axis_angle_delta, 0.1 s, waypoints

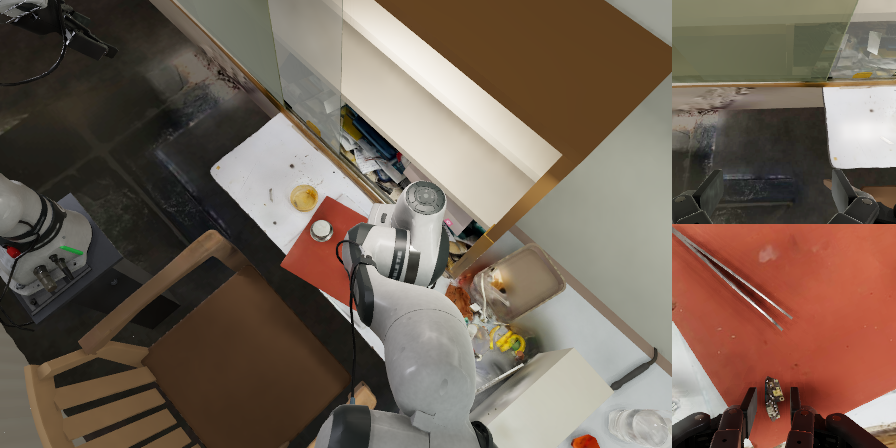R 567 -106 20, -1 1 -100, 23 97 0, 32. L 350 527 390, 46 -1 -89, -3 -100 0, 89. Camera 246 -229 1116, 23 24 -94, 73 -68 0

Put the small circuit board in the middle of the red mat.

right position: 0.2 0.0 -0.6; rotation: -0.61 -0.78 -0.11 0.4; gripper: 3.2
